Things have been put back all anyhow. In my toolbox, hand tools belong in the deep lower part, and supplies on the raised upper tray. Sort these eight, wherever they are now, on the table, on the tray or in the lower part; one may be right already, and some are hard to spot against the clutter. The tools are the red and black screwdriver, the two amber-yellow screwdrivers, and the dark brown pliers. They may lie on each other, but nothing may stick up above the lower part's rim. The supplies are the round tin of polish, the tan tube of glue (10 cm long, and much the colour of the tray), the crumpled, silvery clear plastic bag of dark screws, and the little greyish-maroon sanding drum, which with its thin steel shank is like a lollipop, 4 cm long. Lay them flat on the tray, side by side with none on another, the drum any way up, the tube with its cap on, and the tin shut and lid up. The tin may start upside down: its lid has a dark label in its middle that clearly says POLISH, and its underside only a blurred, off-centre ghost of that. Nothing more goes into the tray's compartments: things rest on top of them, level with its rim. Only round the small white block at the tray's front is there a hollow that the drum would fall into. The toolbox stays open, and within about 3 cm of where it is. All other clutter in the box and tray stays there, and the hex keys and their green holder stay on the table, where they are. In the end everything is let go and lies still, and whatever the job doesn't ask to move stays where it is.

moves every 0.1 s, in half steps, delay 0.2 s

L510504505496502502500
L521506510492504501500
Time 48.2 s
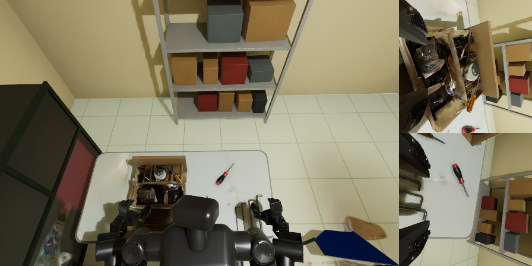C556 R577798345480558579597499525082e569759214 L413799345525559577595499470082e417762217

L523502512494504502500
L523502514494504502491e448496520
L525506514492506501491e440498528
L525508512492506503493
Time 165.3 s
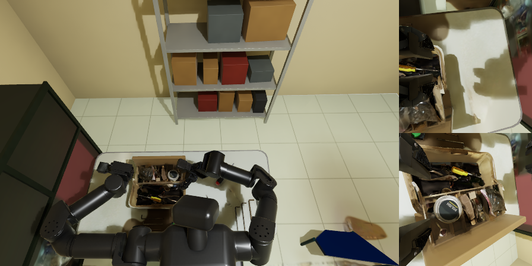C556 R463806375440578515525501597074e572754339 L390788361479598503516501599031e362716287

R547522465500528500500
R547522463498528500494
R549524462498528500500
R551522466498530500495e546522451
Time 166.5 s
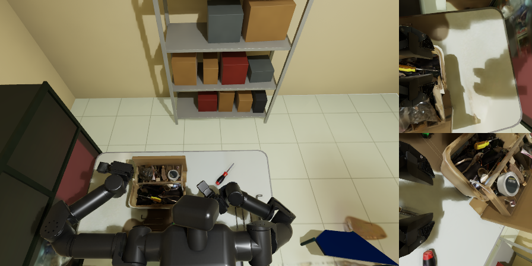C556 R495820354462581546577500563056e593774304 L390788361479598503516501599031e362716287

R543522461496526500500e519510429
R526514474498518500500e510508453
R521510482498514500500
R525510482500514500500
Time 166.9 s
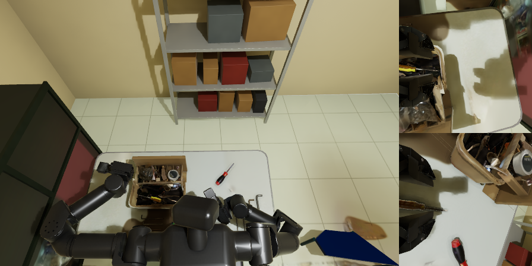C556 R504825348471581551587500549050e598775292 L390788361479598503516501599031e362716287

R523512482500514500500
R517510483498512500500
R509506491498506500500
R508504495500504500495
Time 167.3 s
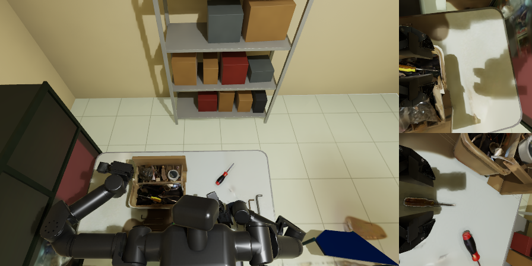C556 R508827344477582553591500541050e600775286 L390788361479598503516501599031e362716287

R510502495500506500495
R509504493500506502500
R506504494500506502500e499504480
R506504494e497504482
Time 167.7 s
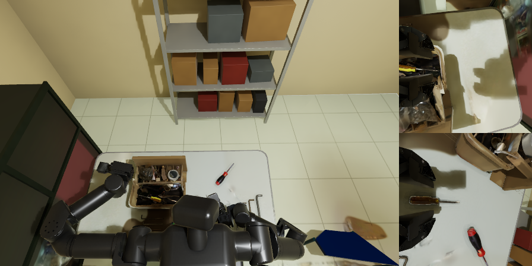C556 R510827343479582553593500537046e601774283 L390788361479598503516501599031e362716287

R506502494500504500500
R504502496500504500500
hold
hold
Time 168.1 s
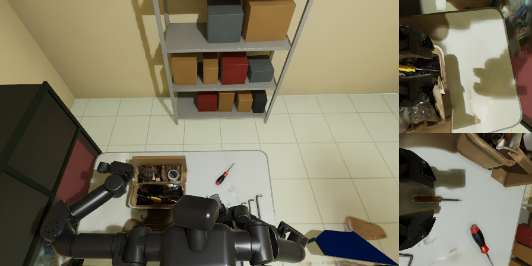C556 R512828342480582554594500535045e601774280 L390788361479598503516501599031e362716287

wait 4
R500504500
R500508502
R498512500
R498510500
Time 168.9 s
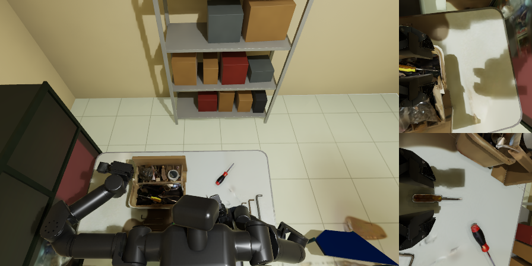C556 R512829342481582554594500534045e601775280 L390788361479598503516501599031e362716287

R498510498
R498512500
R498514498500502500500
R498512498
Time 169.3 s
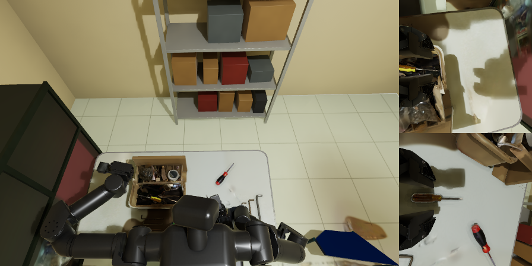C556 R512831343481582554594500534045e601775279 L390788361479598503516501599031e362716287

R496512496
R498510500
R498512500
R498512500
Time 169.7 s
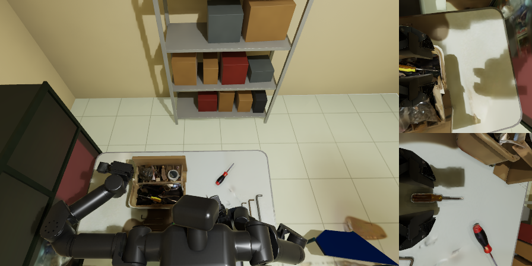C556 R512833343481582555594499533045e600775279 L390788361479598503516501599031e362716287

R496512498
R496512500
R498512500
R498510500e493506489
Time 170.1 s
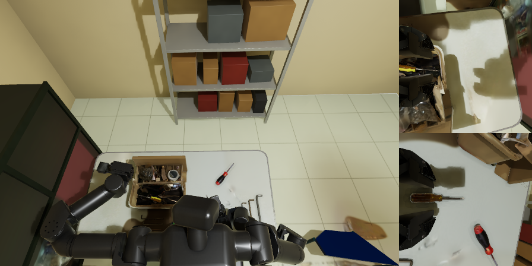C556 R512835343481582555594499533045e600776278 L390788361479598503516501599031e362716287

R498510500e493506489
R498512500
R500512502
R498510500
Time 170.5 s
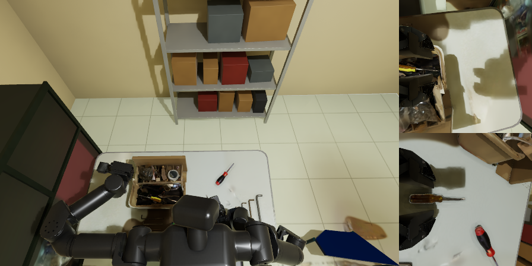C556 R512836344481582555594499533045e599777277 L390788361479598503516501599031e362716287

R498510500
R498512500
R498512500
R496512500
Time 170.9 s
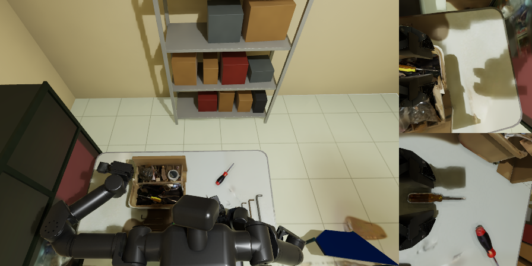C556 R512838344481582555594499533045e599777277 L390788361479598503516501599031e362716287

R496512500
R498512500
R498512500
R498510500
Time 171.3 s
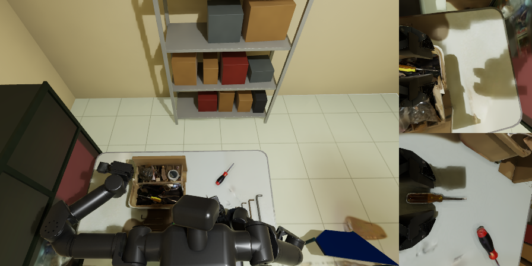C556 R511840345481582555594499533045e598777277 L390788361479598503516501599031e362716287

R498510498
R498510498
R498510498
R498510498
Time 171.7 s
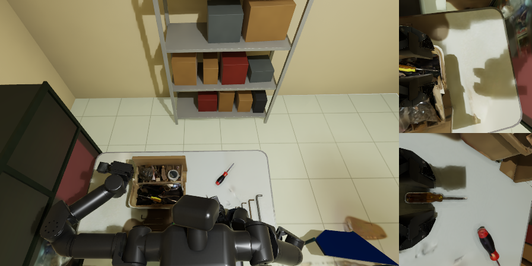C556 R511842345481582555594499533045e598778277 L390788361479598503516501599031e362716287

R498510498
R498510498
R498510498
R498510498
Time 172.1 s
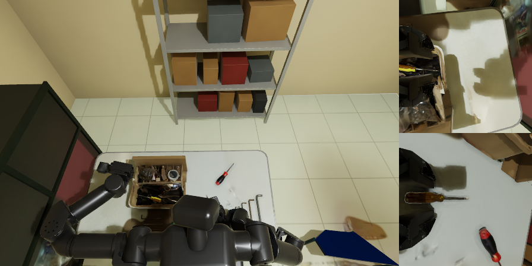C556 R511844345481582555594499533045e598778277 L390788361479598503516501599031e362716287

R498510496
R500500500500500500500
R500500500
hold
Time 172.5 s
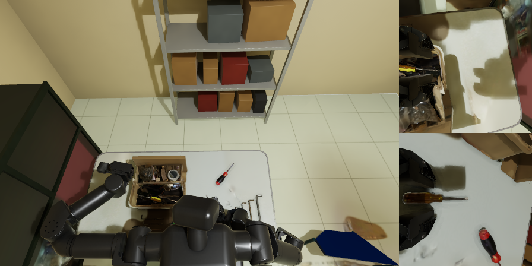C556 R511844345481581555594500533045e597778277 L390788361479598503516501599031e362716287

hold
R500494500
R500486500
R500486502502500500460
R500492504502500500460
R502498500500500500464
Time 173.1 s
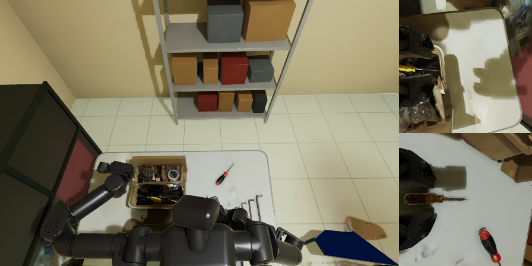C556 R511842345481581555594500533037e598778277 L390788361479598503516501599031e362716287

R500500500500500500480
R500500500500500500480
R500500500500500500480
hold
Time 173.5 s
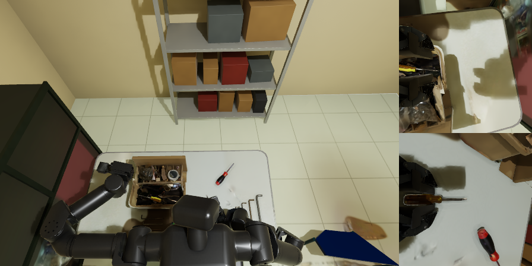C556 R511842345481581555595500533021e598777277 L390788361479598503516501599031e362716287

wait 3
R500476500500496500490
R500452500
R499418508504488500490
R497400508504480502490
R485390517506474502490
R472392520506470502490e493494564
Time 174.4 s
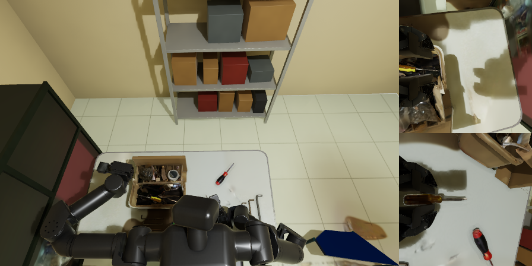C556 R510829343476582552591501541021e599776282 L390788361479598503516501599031e362716287

R450406526506468502490e470508580
R435420531508470503490
R432448531506472500490
R432468525504472500490
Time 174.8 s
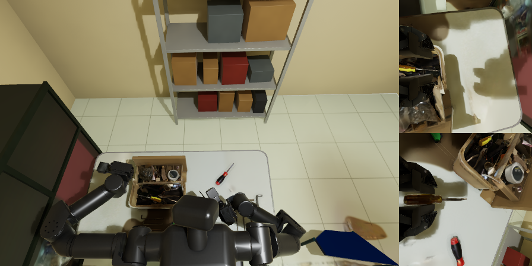C556 R501811346463581546580502560021e597774296 L390788361479598503516501599031e362716287

R452482519502480500490
R453492517502478502490e478484555
R443498516502472502490e472482558
R437498517502468500490
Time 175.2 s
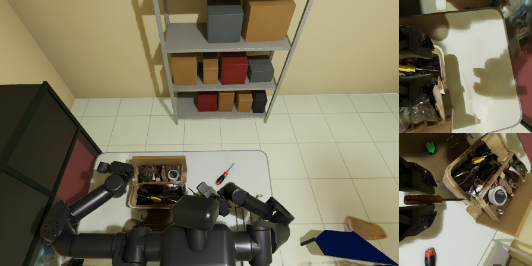C556 R489806349455579540568502573021e588774311 L390788361479598503516501599031e362716287

R435498517502468500490
R434498519502470500490
R437498517502470502490e466468558
R437498517502468502490e474456558
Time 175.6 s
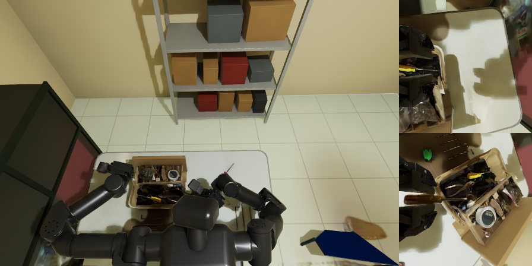C556 R475806352446579530550501587021e580771322 L390788361479598503516501599031e362716287

R438498519502468500490
R435500515502468500490
R437500515502468500490
R437500513502470500490e472438554
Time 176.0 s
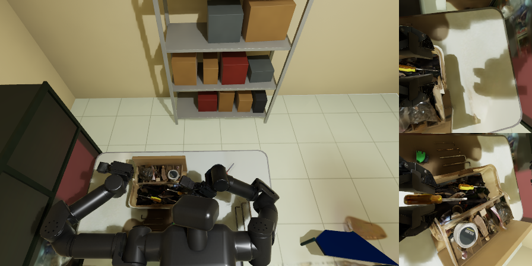C556 R462806356439577517528501596021e572764332 L390788361479598503516501599031e362716287

R437500515502470500490e468434552
R449512516502472500490
R457522513502478500490
R473540508500486498490
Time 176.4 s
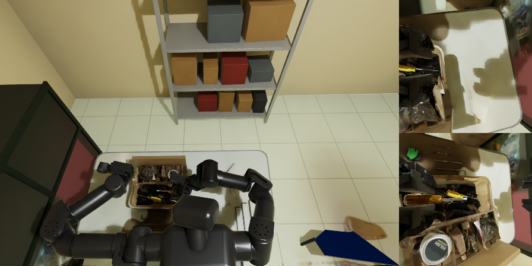C556 R449806358435576504506500600021e566755340 L390788361479598503516501599032e362716287

R484550503500490498490
R496562502
R498562498
R500544494
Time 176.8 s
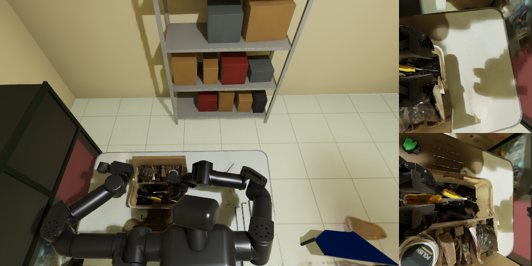C556 R445815360436576500499499600021e562753342 L390788361479598503516501599032e362716287

R500536494
R498532498
R500534496
R500526496
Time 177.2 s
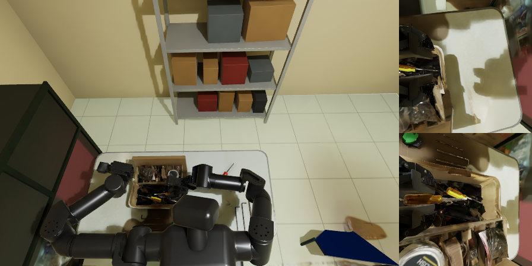C556 R445823360436577500499499600021e562756341 L390788361479598503516501599032e362716287

R500516498
R500514498
R498514498
R498514496
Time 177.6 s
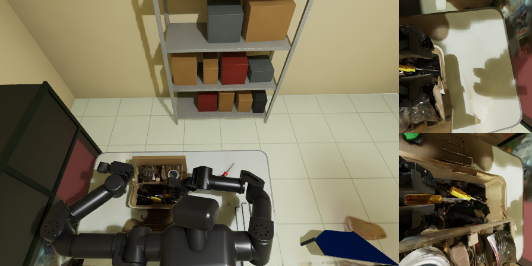C556 R445827360436577500499499600021e562757340 L390788361479598503516501599032e362716287

R498512496
R498512498
R498512498
R500510498
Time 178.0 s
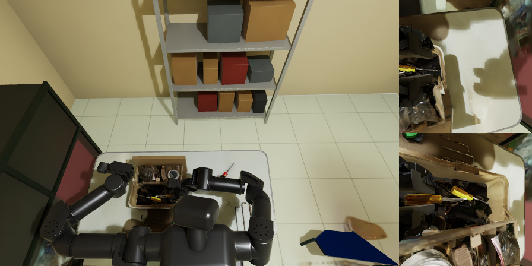C556 R445829360436577500499500600021e562758339 L390788361479598503516501599032e362716287

R500506498498500500514
R500502498498500500512
R498500498500500500509
hold
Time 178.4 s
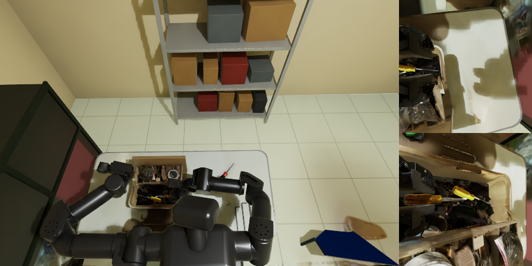C556 R445831360436577499499500600028e561759339 L390788361479598503516501599032e362716287

hold
hold
hold
hold
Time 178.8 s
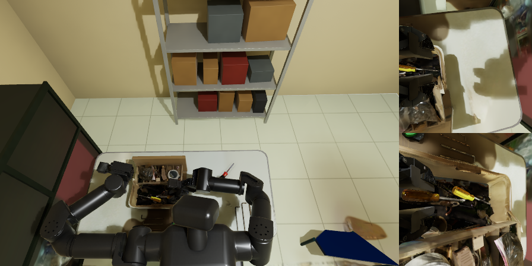C556 R445831360436577499499500600031e561759339 L390788361479598503516501599032e362716287

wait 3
R500480500
R500458500
R500428504
R502414506502504502500
R499404508502510502500
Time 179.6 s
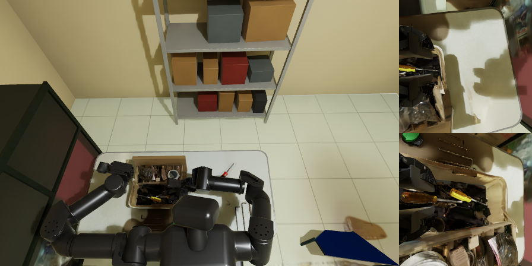C556 R445824359436577499499501600031e562757340 L390788361479598503516501599032e362716287

R502402506500516502500
R509416513500526504500e495518492
R519436515500532504500e495534482
R535470515496536502500
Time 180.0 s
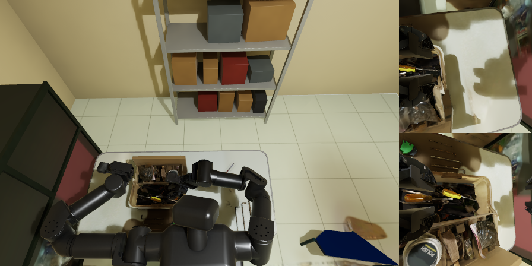C556 R446805361436576507512500599031e562756340 L390788361479598503516501599032e362716287

R543490521496536504500
R551510522496538504500e538532469
R556518524496538502500e548522472
R558522524496538502505
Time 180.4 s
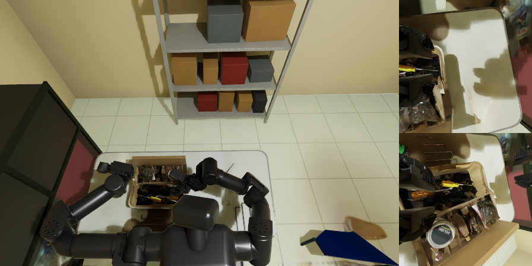C556 R455802364439576522538503593031e564764335 L390788361479598503516501599032e362716287

R557522522496538502505
R557520520496538502505
R557520522496538504500
R557520522496538504500
